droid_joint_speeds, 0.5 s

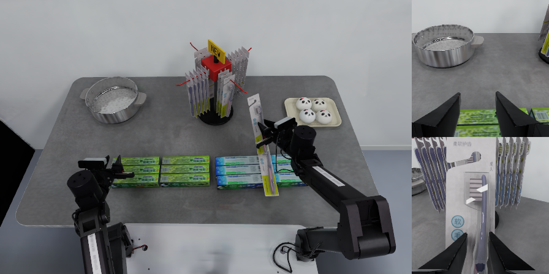R joints 9 76 36 28 -24 -2, 391 -173 200, 82 53 -22, 53 -84 -6, 21. L joints 22 21 28 -27 21 7, 236 329 208, 94 0 -35, 1 -100 0, 33. Camera -153 3 918, 56 3 -83, 2 -100 -2

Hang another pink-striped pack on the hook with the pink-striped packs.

[0.00, 0.28, 0.00, 0.45, -0.07, 0.02, 1.00, 0.00, 0.00, 0.00, 0.00, 0.00, 0.00, 0.63]
